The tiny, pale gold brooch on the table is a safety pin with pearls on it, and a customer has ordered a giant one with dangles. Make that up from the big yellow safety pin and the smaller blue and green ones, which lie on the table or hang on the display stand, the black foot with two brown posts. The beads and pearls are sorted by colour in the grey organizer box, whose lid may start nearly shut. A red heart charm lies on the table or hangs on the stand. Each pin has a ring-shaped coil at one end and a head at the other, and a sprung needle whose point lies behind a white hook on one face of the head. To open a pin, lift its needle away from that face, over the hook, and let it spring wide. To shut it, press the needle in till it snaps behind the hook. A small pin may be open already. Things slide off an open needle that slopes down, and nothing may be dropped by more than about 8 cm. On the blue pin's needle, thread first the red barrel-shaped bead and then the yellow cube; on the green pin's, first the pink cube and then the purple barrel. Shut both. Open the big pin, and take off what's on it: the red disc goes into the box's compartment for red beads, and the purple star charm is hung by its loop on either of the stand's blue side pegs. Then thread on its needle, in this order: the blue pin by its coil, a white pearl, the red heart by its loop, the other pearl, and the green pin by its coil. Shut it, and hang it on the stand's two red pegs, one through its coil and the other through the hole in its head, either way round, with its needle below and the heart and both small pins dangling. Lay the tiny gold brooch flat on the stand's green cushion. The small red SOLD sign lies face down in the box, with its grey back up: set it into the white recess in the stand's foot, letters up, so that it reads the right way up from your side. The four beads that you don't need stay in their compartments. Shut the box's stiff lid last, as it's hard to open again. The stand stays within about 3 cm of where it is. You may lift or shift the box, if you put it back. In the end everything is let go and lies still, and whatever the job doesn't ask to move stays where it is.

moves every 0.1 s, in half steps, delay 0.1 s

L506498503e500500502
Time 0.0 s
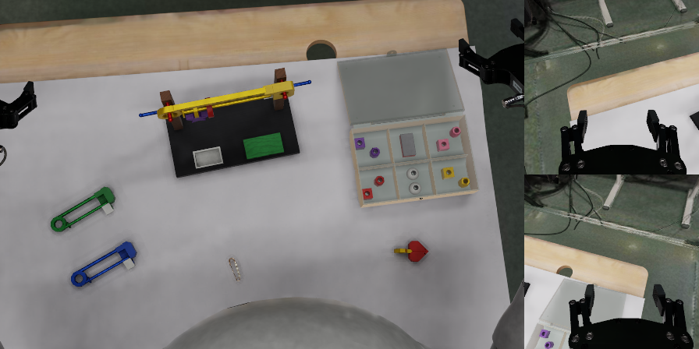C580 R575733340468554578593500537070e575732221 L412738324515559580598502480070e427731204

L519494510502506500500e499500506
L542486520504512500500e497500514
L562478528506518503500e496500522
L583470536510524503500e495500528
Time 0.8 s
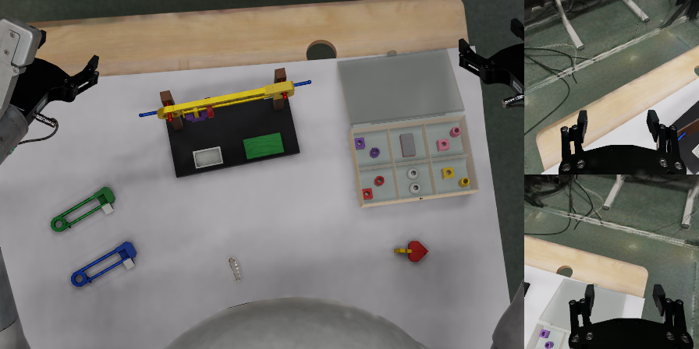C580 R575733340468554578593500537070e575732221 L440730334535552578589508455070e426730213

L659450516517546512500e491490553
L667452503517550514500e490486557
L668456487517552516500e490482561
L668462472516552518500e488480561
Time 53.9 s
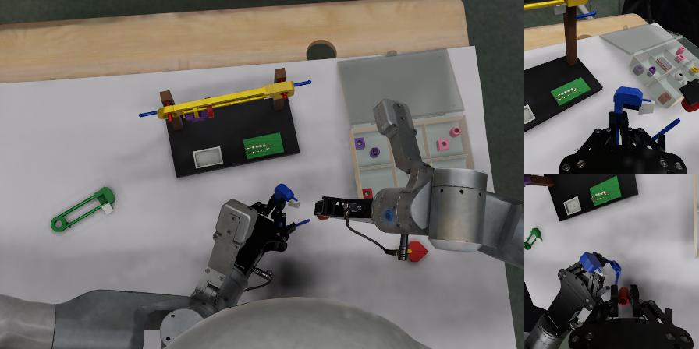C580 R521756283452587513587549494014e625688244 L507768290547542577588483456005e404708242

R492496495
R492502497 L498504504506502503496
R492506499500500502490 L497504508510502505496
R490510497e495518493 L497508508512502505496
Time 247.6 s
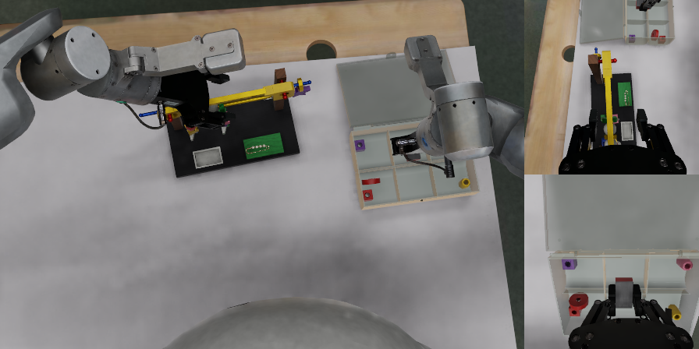C580 R556774310496599512599502514019e619680260 L488737318562578509515500401046e396658258

R475470491504502520490 L506494482501508488500
R461490488507504533490 L508490479503510486500
R458498482507504535490 L506496477502510484500
R460500478505504535490 L509498473502510484500
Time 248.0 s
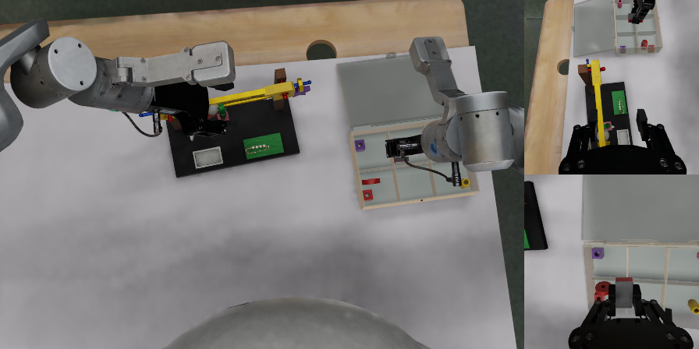C580 R550768307479596515597519513019e624678254 L490735314569572507509501400046e393660255

R456500480504504537490 L507508475502510484500
R460502480504504537490 L507514473502510484500
R458502478505504535490 L505524474502510484500
R460502478505504535490 L503528472502510484500
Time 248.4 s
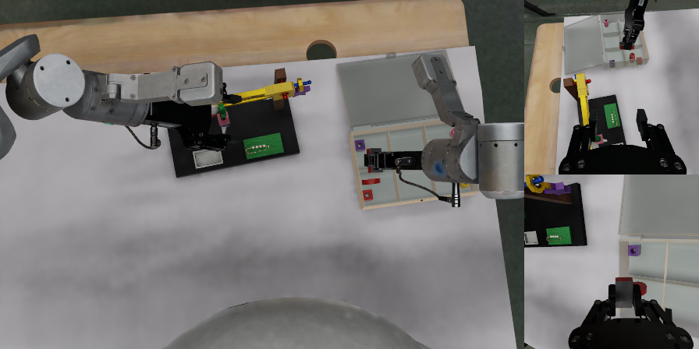C580 R540768304454587520589544512019e628677247 L492735310578563503501504400046e391664252

R456504476502502536490 L503534470502510484500
R460506476503504534490 L503538470502510484500
R460506478505504535490 L503544470499510486500
R460506476505504535490 L503546470499510486500
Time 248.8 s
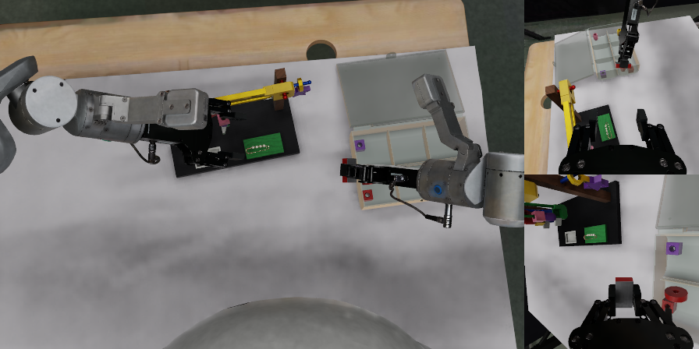C580 R530768300433570524574566512019e629679244 L493740305585553499494508400046e391669251

R458506476503504534490 L505548468502510484500
R454506475502502536490 L505552466500510484500
R454506477504502537490 L505556466499510486500
R456508476503502534490 L505556466501510486500
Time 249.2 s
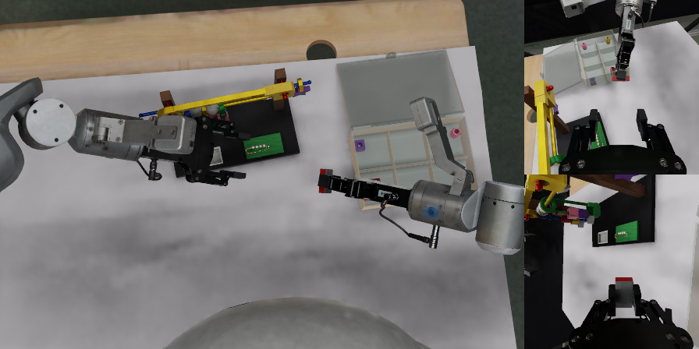C580 R522767296418549528554583513019e627684243 L494748300590543494488511401046e393676252

R454506475503502534490 L505556466501510486500
R454504477504504537490 L503558466499510486500
R456506478503504534490 L505554468499510486500
R464508478501502528490 L505546472499508488500
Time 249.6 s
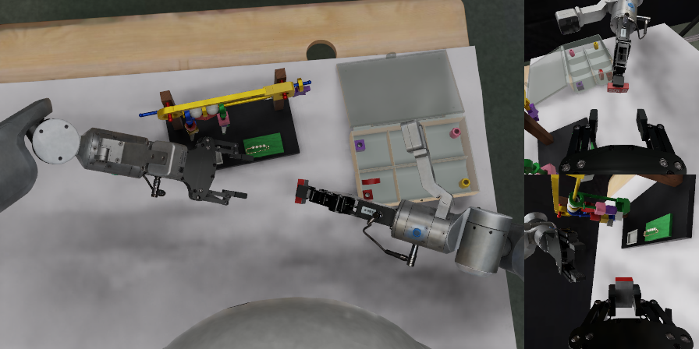C580 R513767291408525532531594516019e622694244 L494758295594533488482515403046e397684254

R471504485502502522490 L504536478499506490500
R482504494501502512490 L503520488499504494500
R484502496501502510490 L503516490500504496500
R484498498503502510490 L503516490501504494500
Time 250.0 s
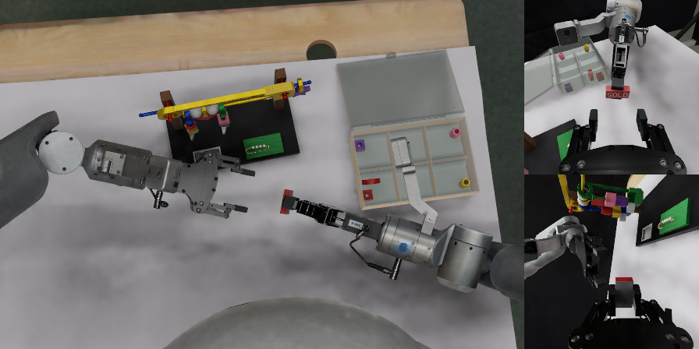C580 R508768288406512533518597516019e618701244 L495764291595527484479517404046e401691255

R482498496501500510490 L503518488
R486498499501500510490 L505516490500502496500
R488498499501502510490e485522492 L503512492
R488498499501502510490 L503514490500504496500
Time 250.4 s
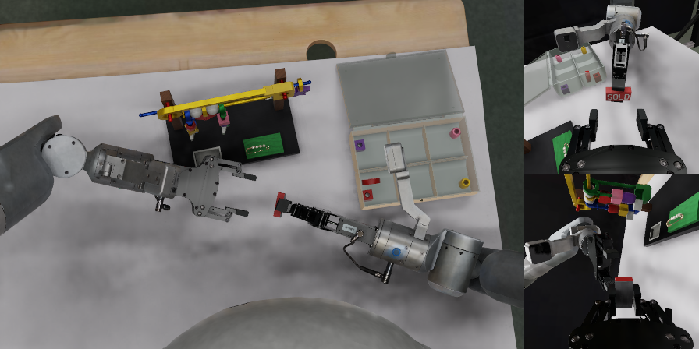C580 R506768287406505533511598517019e615704244 L495766290595524483478518404046e403694255

R486498499501502510490 L503514490e511524491
R490500501501500506490 L503512492500502496500e507522489
R494498503 L501506494
R498498504 L500502498
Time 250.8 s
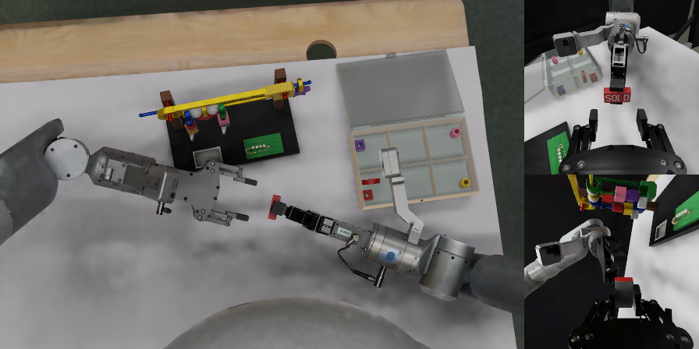C580 R504768286406500534506598517019e613708243 L495768289596522481477519405046e405697254

R498496504 L502500498
R498496504
R498496504
R498496504
R498496504
R498496504
R498498502
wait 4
R497490494516500500490 L494480481484496502500
R493478485532498501490 L488460463470492503500
R490476477536496502490 L478450454468492503500
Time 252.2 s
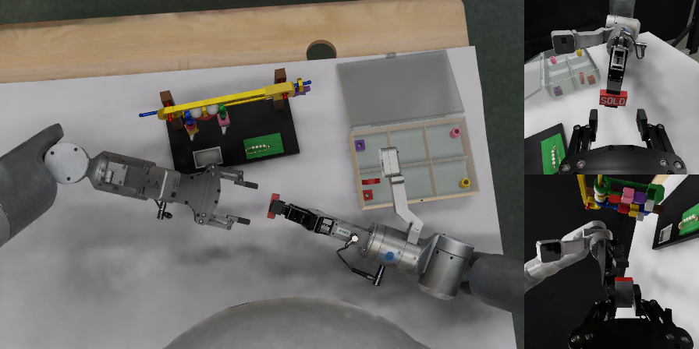C580 R503766286406497533506596526019e612708243 L496766286596521482479511403046e402695252

R492480475536496500490 L478450454467492505500
R494480475534496499490 L478450454467492505500
R492480477534496499490 L478448454468492503500
R492478477536496502490 L480452456468492503500
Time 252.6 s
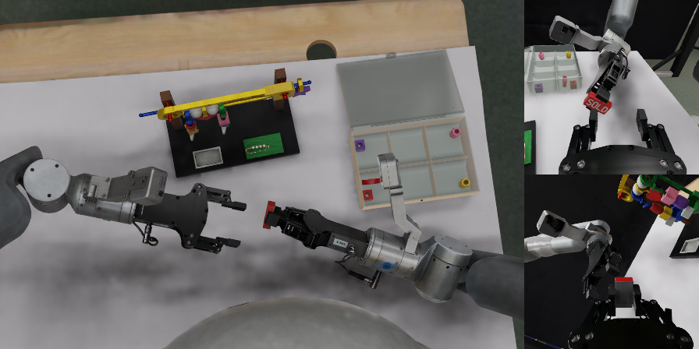C580 R502761282405489528505586551019e612708243 L492756277597519483485487402046e392688245

R492476477536496502490 L482454458468492503500
R492478477536496500490 L486458462467492505500
R492478479536496500490 L487462467467492505500
R492476481536496500490 L489466471468494503500
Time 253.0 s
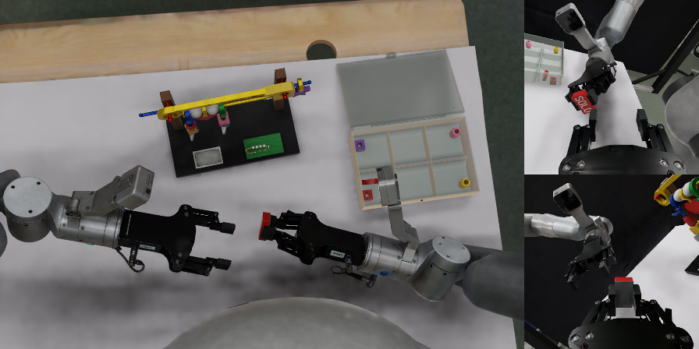C580 R500756277404481521502568573019e611709243 L489747269597518485492463407046e385681237

R492476479536496500490 L489472473466494503500
R492476479536496502490 L490476479465492505500
R494478481536496502490 L492478481467492505500
R494478481536496500490 L495482485467492505500
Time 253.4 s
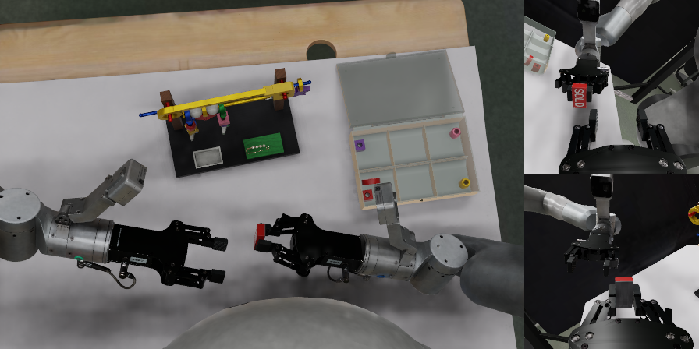C580 R498751272404476512500546589019e611708244 L487742264598517486498441420046e382677232

R494476481536496500490 L495486487467492505500
R494474481536498500490 L497488492467494505500
R494476481536498500490 L499492494467494505500
R496474483536496502490 L500494496468492503500
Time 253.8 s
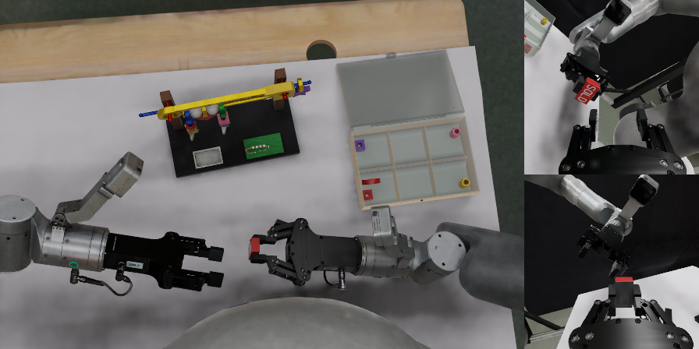C580 R497747268403475502497520598019e612707245 L487739262598517487505423437046e381675229

R495474485536496502490 L498494496468492503500
R497484494520500500490e506504482 L498498496482496502500
R499484494518500502490e506506479 L500496498484498502500
R499488486522498500490 L500496498478496504500
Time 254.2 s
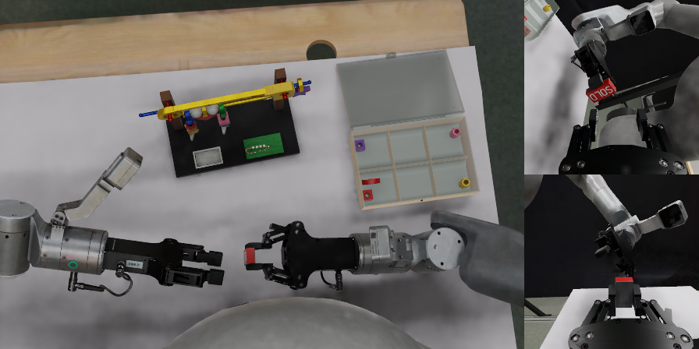C580 R495743265403475494494499600019e613707244 L487738262598516488509412452046e380674228

R499484492520500500490 L500496498480496504500
R500490496510500501490 L498498496490498501500
R501492494508500501490 L498498496492498501500
R499492494512500501490 L498498498488498501500
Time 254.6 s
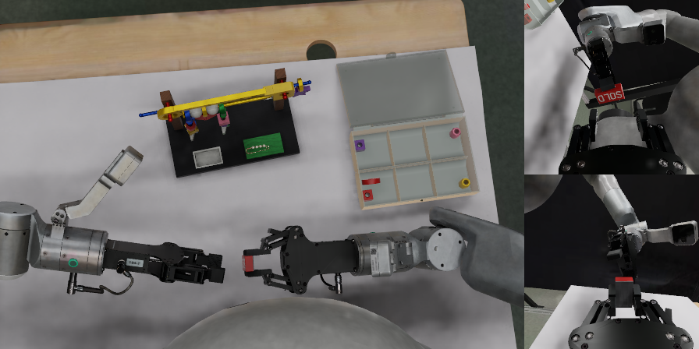C580 R495740263404475490493487599019e614707242 L487738262598517489511408463046e380674228

R499490494514500501490e504506482 L500498498486498501500
R499490494514498499490e504506480 L500498498486498503500
R497492492514498499490 L500498498488498503500
R499494494508500501490 L500496498492498501500
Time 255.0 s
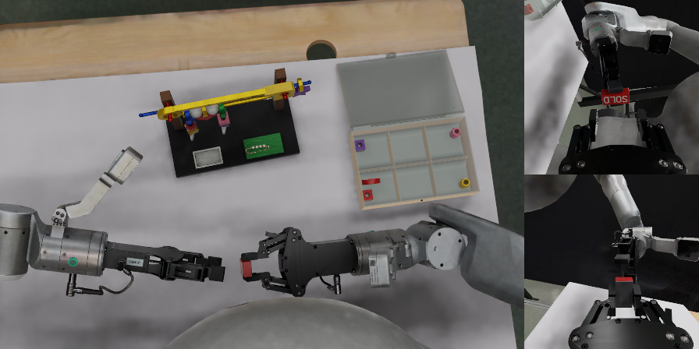C580 R494739261404477486492476597019e614707240 L487738262598517489513405473046e380673227

hold
hold
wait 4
L512502499502500502500
L522502498501500506500
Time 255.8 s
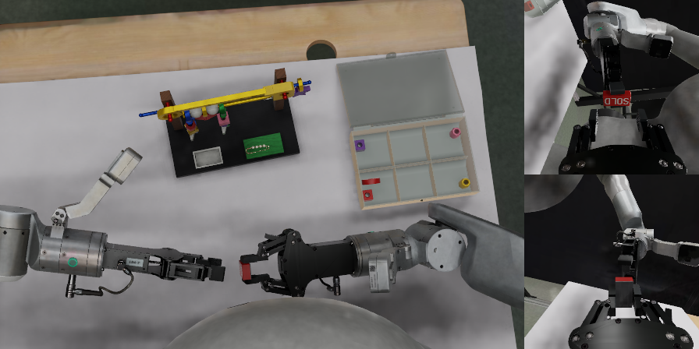C580 R494738261404477486492474596019e614708240 L487738261598517489514404475046e380673227

L524500496
L520498498
L518500500
L516500498
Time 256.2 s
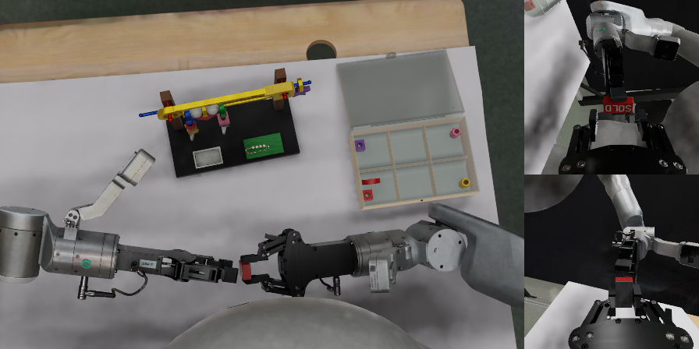C580 R494738261404477486492474596019e614708240 L491738261597520489517405475046e380674229

L516502498
L514502499
L514500499
L512500499
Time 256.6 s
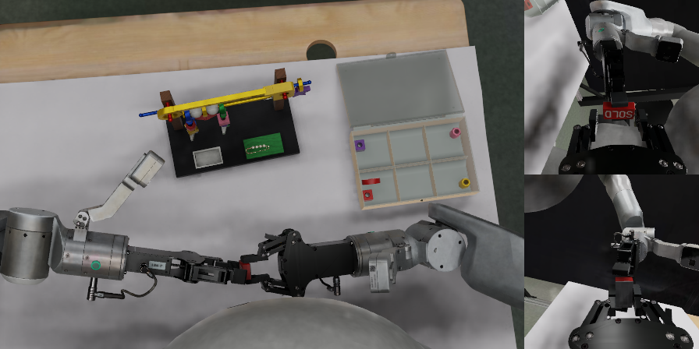C580 R494738261404477486492474596019e614708240 L494739261597520489517405475046e381675230

L508500499500500500460
L504500500500500500460
L502500500500500500466
L500500500500500500466
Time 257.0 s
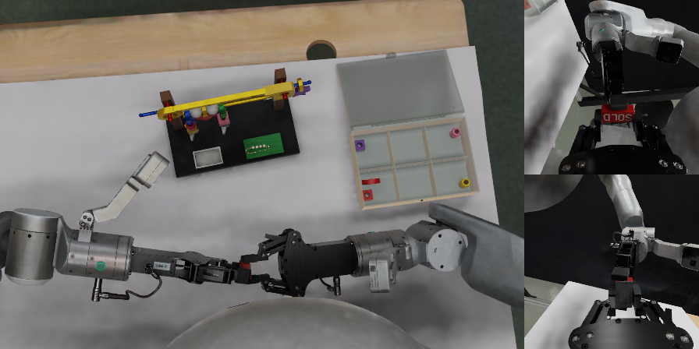C580 R494738261404477486492474596019e614708240 L495739260597520489517405475035e381675231

L500500502500500500466
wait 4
R500500500500500500514
R500500500500500500512
R500500500500500500510
hold
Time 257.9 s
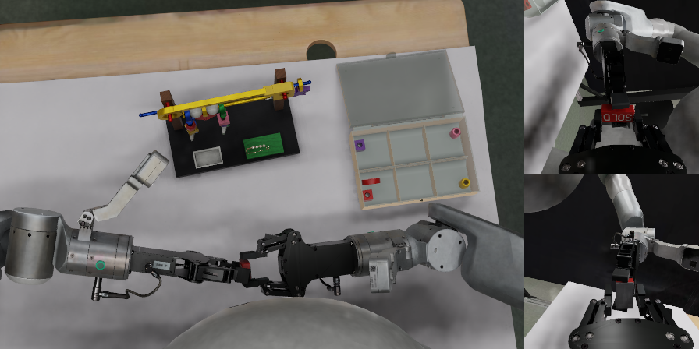C580 R494738261404477486492474596029e614707240 L495739261597520489517405475035e381675231

hold
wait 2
R530508505
R557514510
R553518509
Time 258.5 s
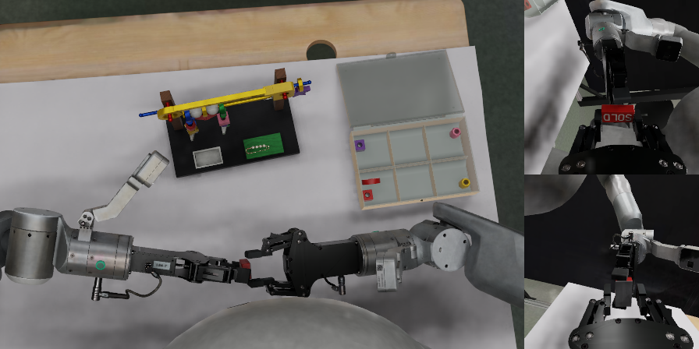C580 R498738261404476486492474596030e615706239 L495739260597520489517405475035e382675231

R538510522495504493539 L499506506512512503490
R535502536489506491539 L497512514521524506490
R536498542487506491528 L494514523525530509490
R536498542489506491509e519478492 L493516525525530509490
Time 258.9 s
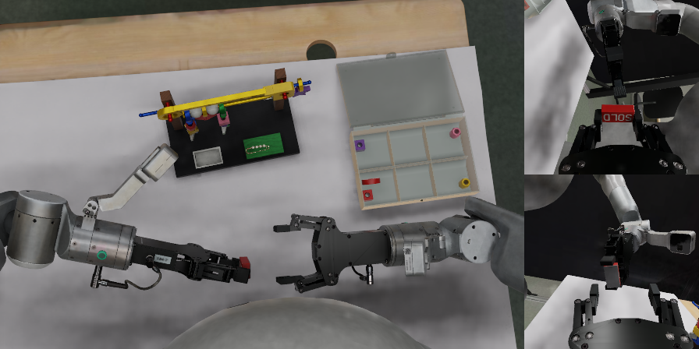C580 R506740267403479490495480598063e619702240 L494741262595524480516408464035e383675235

R536498540489506489500e519478488 L495516526525530509490
R536498542487508491500 L496516524525530509490
R536498542487508491500 L496514524525530509490
R536498544487506491500 L494514523525528509490
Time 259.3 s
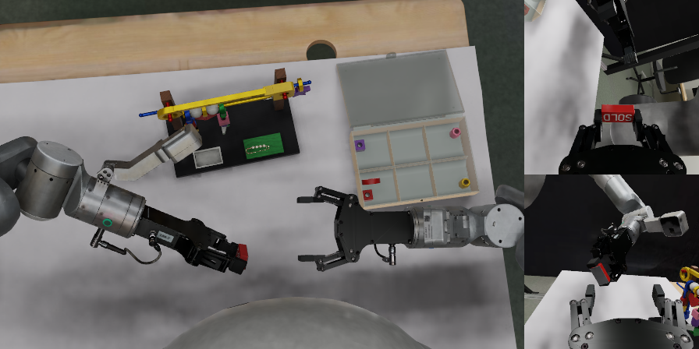C580 R513739275401485497499490599068e623697238 L493744266587534465511417446035e388675245

R536496542487506491500 L494514523525528509490
R536498544489508491500 L494516523525530509490
R538500542487508491500 L494516523525530509490
R538502542487508491500 L494516521525530509490
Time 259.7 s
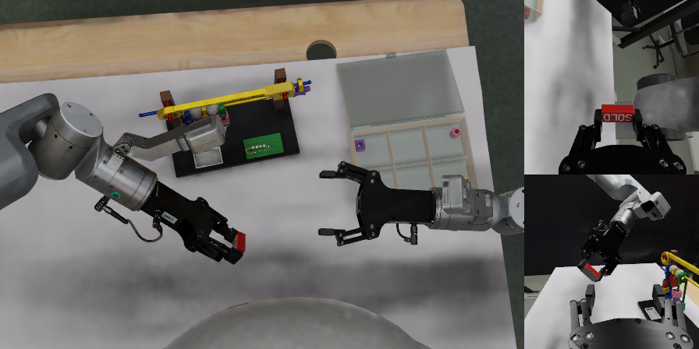C580 R520739284400491503503500600068e625692239 L492748270577546455502429430035e393673254

R540506542487508491500 L494516521525530509490
R540506542487508493500 L494516521525530509490
R540510540487508493500 L492518521525530509490
R540512538487508493500 L492518521523530510490
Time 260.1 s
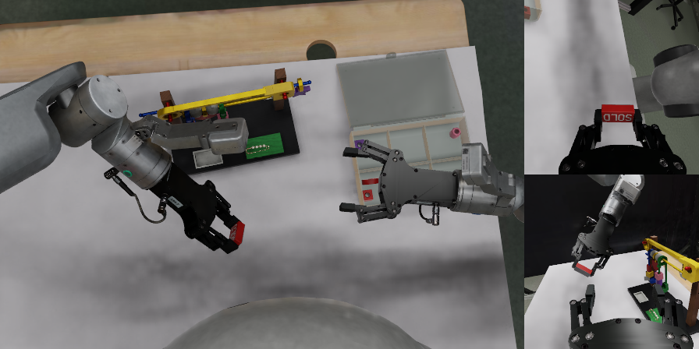C580 R528740292401497510509511599068e627688238 L490751274563559450489442419035e400670261

R542512538487510493500 L492516523523530510490
R542514538487510493500 L492516523525530509490
R541516536484510494500 L492516523525530509490
R541518536484510494500 L492518521525530509490
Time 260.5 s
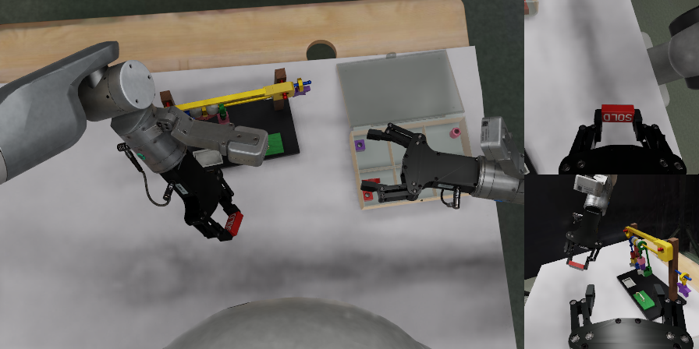C580 R536743299401503516517521596068e628686238 L489755278548571449474456414035e406666267

R541520532486510495500 L492518523525530509490
R543520532486510495500 L490518523525530511490e536466524
R543522530484510496500 L489516525525530511490e538464524
R543524532486510497500 L489516525525530511490
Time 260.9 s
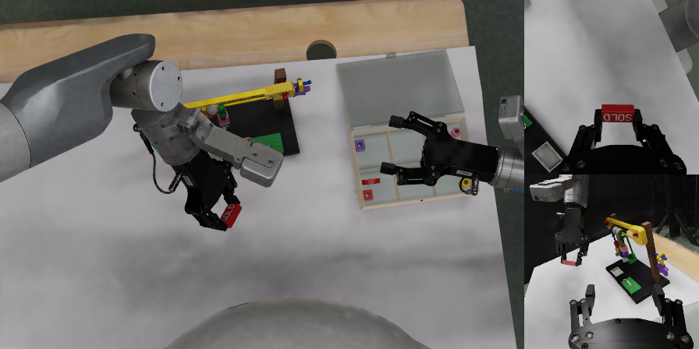C580 R544747306403508523524531592068e628686238 L488759283533583454458470415035e412662271

R539526530486510497500 L490518523525530509490
R537524530484510496500 L490518523525530509490
R539526528484510496500 L489518525523530508490
R539526528486510499500 L491518525523530508490
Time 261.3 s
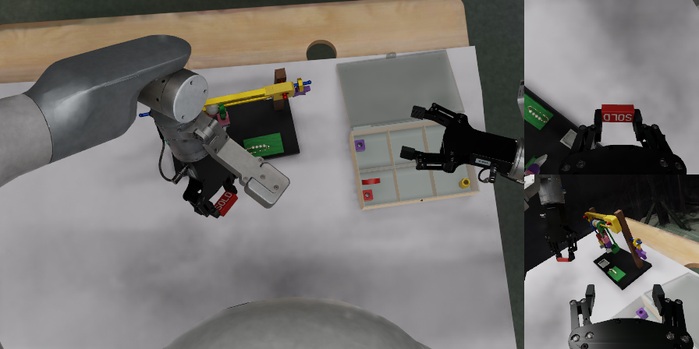C580 R552752311405513529532540586068e628687239 L486762288519592465441482421035e418658274

R539528528486512499500 L489520525525530509490
R539528528486512497500 L490520523525530509490
R538528526486510497500 L487520525523530510490
R538528526486510499500 L487520527523530510490
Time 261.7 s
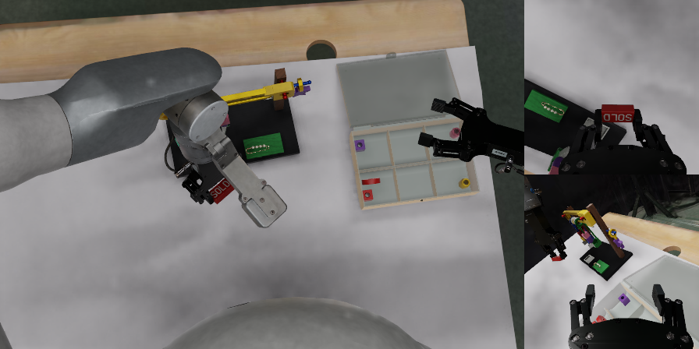C580 R560758317408518534539548578068e626689240 L484767293507597479426491433035e423655276

R538530526484510498500 L487522529525530509490
R540530526484512498500 L487524527525530509490e504510502
R539528528486512499500 L485526529523530508490e500518502
R538530526486510499500 L489528525521528506490
